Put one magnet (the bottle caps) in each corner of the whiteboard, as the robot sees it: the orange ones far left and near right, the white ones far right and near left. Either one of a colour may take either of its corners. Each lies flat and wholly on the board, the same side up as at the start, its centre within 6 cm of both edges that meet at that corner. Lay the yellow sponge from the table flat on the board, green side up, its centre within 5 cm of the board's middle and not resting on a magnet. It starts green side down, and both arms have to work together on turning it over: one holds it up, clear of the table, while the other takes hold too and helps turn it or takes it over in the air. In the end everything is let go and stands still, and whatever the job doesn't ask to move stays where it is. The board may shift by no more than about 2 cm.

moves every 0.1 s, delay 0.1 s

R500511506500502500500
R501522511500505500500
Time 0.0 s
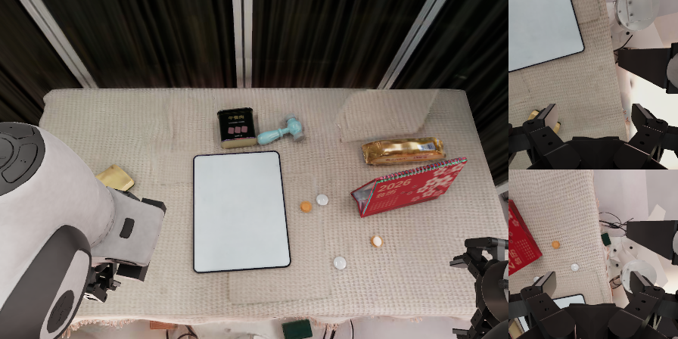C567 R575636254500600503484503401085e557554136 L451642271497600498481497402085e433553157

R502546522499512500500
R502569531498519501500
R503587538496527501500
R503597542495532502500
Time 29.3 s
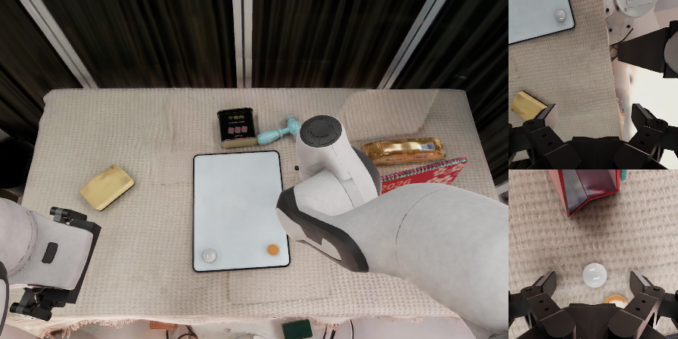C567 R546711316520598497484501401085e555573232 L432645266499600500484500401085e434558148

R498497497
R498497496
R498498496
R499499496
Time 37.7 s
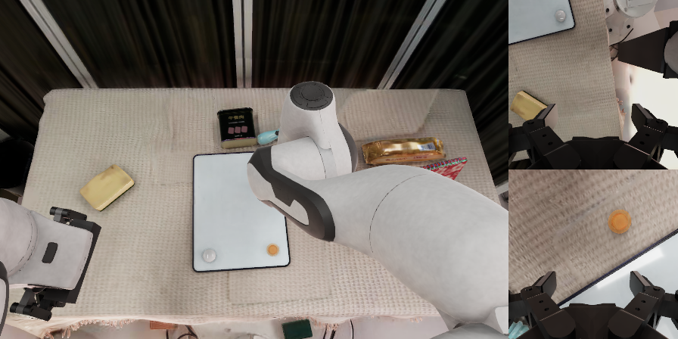C567 R527705325501600497456498410085e551576234 L432645266499600500484500401085e434558148

R525507455503474501500
R515506466501484500500
R508505475501490499500
R503502483501492499500
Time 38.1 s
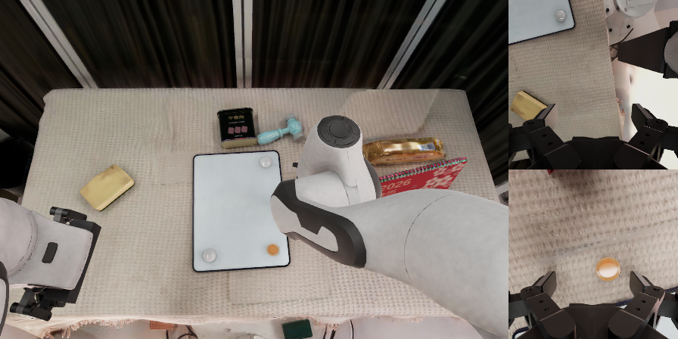C567 R535710316499600499478499402085e557571230 L432645266499600500484500401085e434558148

R502500487501494499500
R502498489500494499500
R502497490500495499500
R502496490500495499500
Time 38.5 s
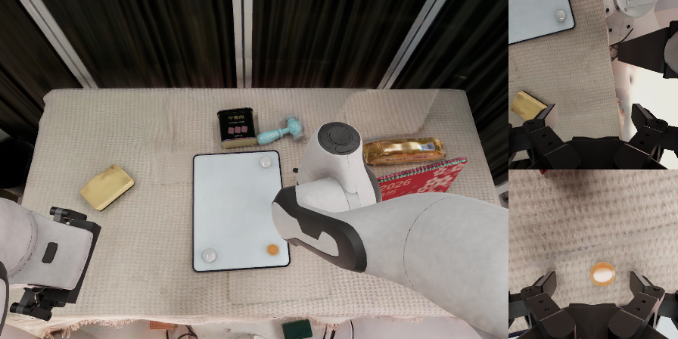C567 R535711314499600500480499402085e557571230 L432645266499600500484500401085e434558148

R502496490500495499500
R502496490500495499500
R502496490500495499500
R502496491500496499500
R502495493501497500500
R502494495
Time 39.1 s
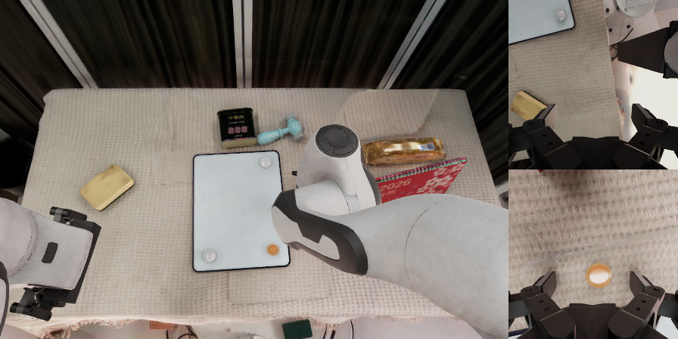C567 R535712313500600499483499401085e557571230 L432645266499600500484500401085e434558148

R502494497
R501496498
hold
hold
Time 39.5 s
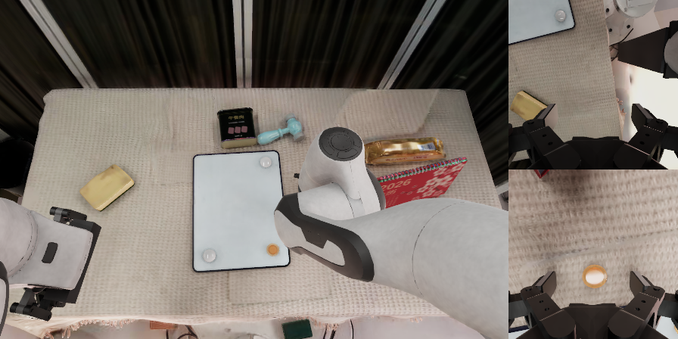C567 R536710312500600500484500401085e558569229 L432645266499600500484500401085e434558148

R499502501
R499503502
R499503502
R499503502
R499502502
R499503502
R499503502
R499502502
R499502502
R500502502
R500501502
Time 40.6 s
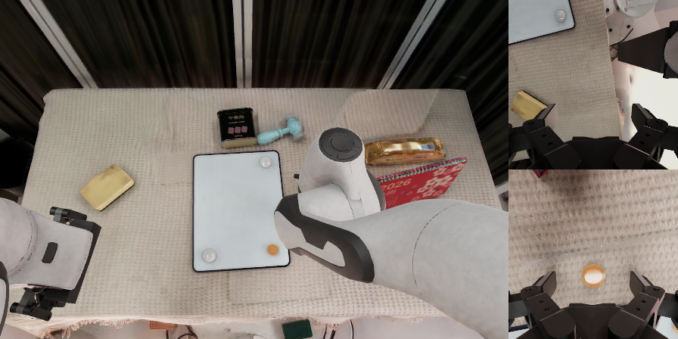C567 R536710311500600500484500401085e558569229 L432645266499600500484500401085e434558148

R500500502
R500500502
R500500502
R499500502500500499460
R498500501499500499460
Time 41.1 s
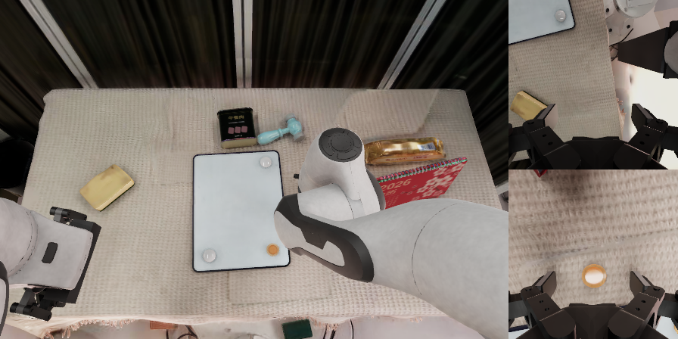C567 R536710312500600500484500401084e558569229 L432645266499600500484500401085e434558148

R498500500499500499460
R499499499499500499460
R500499498499500499460
R501499498499501499460
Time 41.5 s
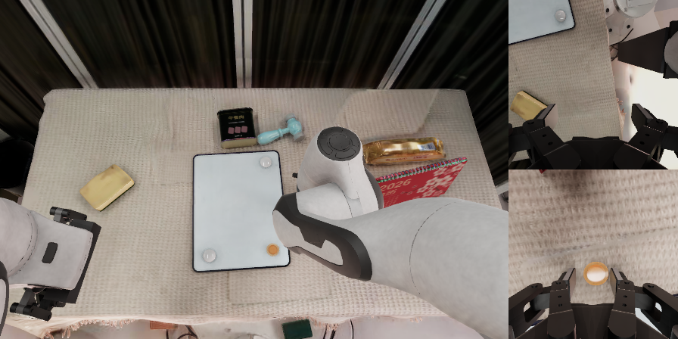C567 R535710312500600500485500401034e558570229 L432645266499600500484500401085e434558148

R502499499500501500473
R502499498500501499473
R501499498500501500473
R501499498
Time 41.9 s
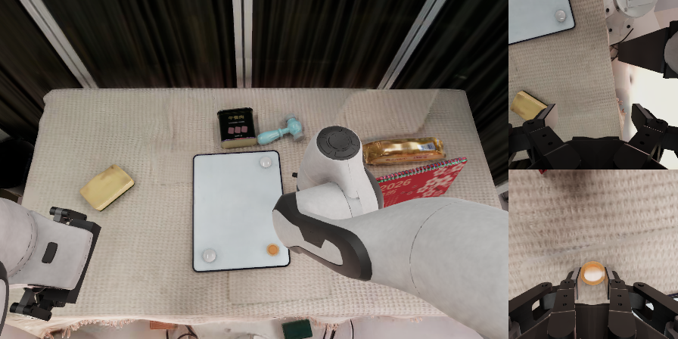C567 R535710312500600500485500401027e558569229 L432645266499600500484500401085e434558148

R501499498
R501499498
R501499498
R501499498
R501499497
R500499497
R500499497
R500499497
R500499497
R500499498
R500499498
R500499498
R500499498
R500499498
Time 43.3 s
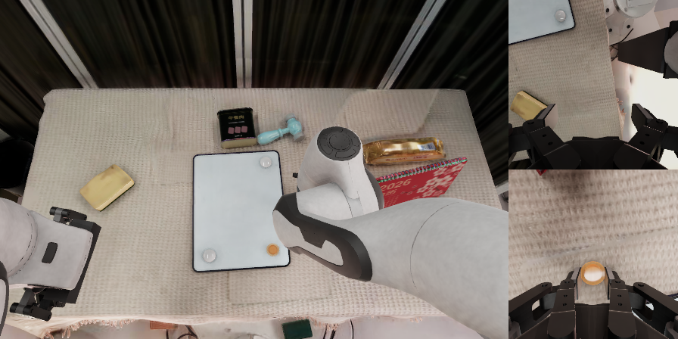C567 R535710312500600500484500401027e558569229 L432645266499600500484500401085e434558148

R500499498
hold
hold
hold
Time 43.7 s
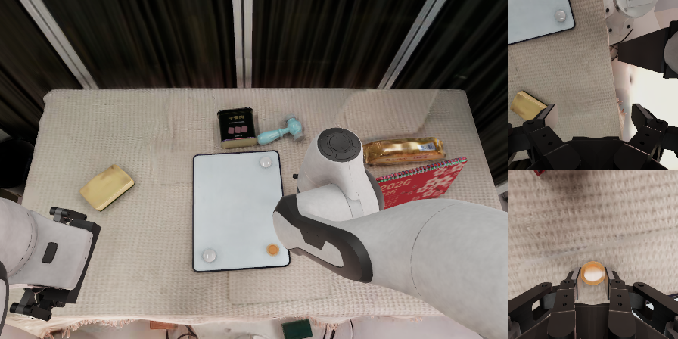C567 R535710311500600500484500401027e558569228 L432645266499600500484500401085e434558148

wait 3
R498488502
R495477503
R475468511499498500490
R454462518499497500490
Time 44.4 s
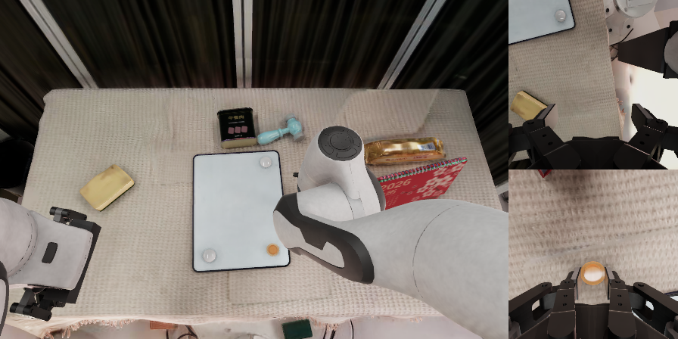C567 R535707312500600501484501401027e557568228 L432645266499600500484500401085e434558148

R432470527498495500490
R417481535498494500490
R412494539498492500490
R412506544498492500490
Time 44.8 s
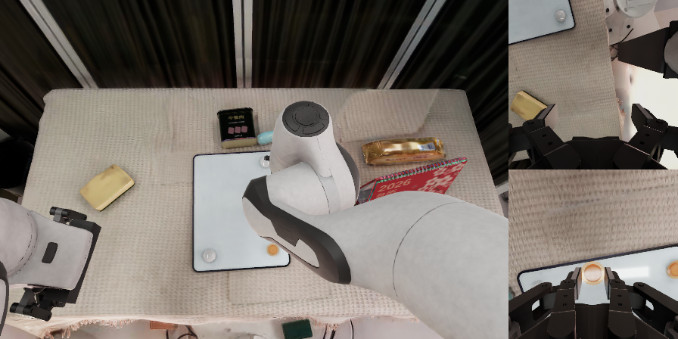C567 R517696317500600502489502401027e552568226 L432645266499600500484500401085e434558148

R415515548498492500490
R417519551497493500490
R426522549498494499490
R434524547498495499490
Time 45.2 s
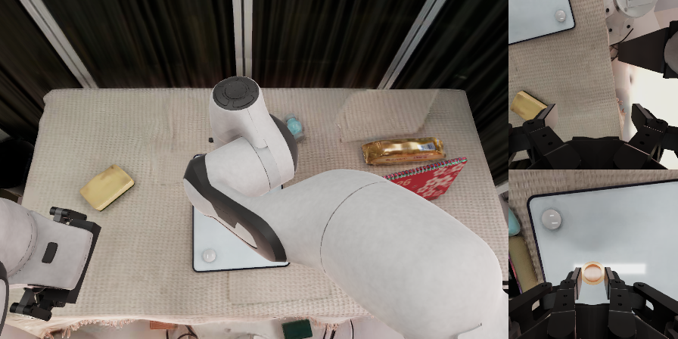C567 R491695326499600501498501400027e542578233 L432645266499600500484500401085e434558148

R451526539499497499490
R465527533
R482527526
R493525520
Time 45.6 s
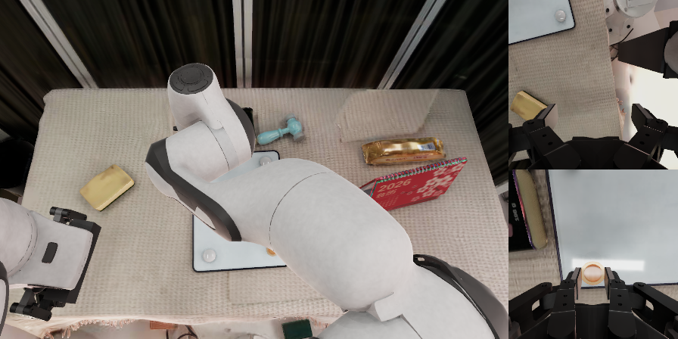C567 R474700334498600500501500400027e534592239 L432645266499600500484500401085e434558148

R500520516
R503516512500500497490
R503513510500500497490
R503511508500500497490
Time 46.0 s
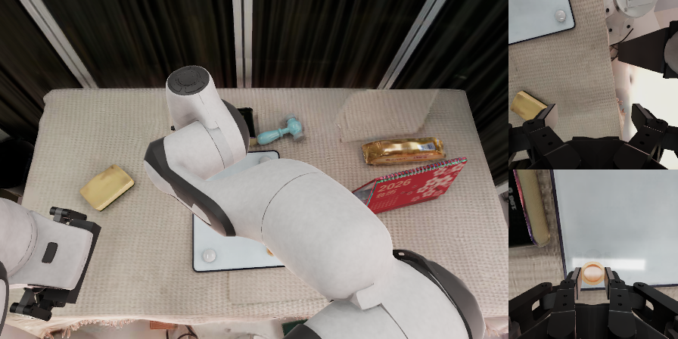C567 R473705336498600500501500400027e532598242 L432645266499600500484500401085e434558148

R503511508500499497490
R503511507501499497490
R503511507501500497490
R503511508501500497490
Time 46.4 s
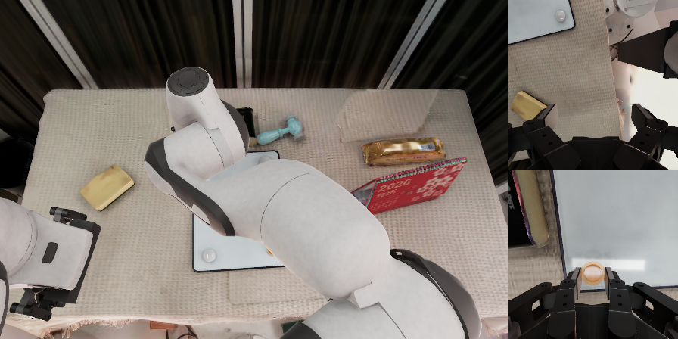C567 R473706336498600499501499400027e532599242 L432645266499600500484500401085e434558148

R503511508
R504511509
R503511509
R503510509
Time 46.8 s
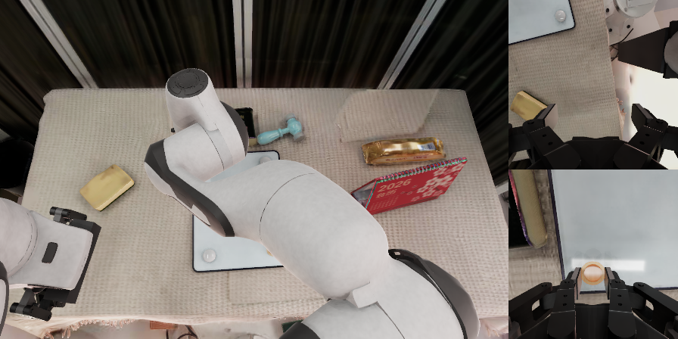C567 R473706336498600499501499400027e532599242 L432645266499600500484500401085e434558148

R503509509
R503508509
R503508510
R502507509
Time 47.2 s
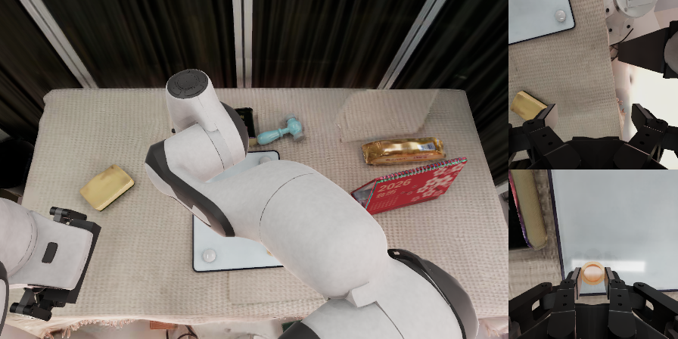C567 R473707337499600500501500400027e532600242 L432645266499600500484500401085e434558148

R500505507
R500502504
hold
hold
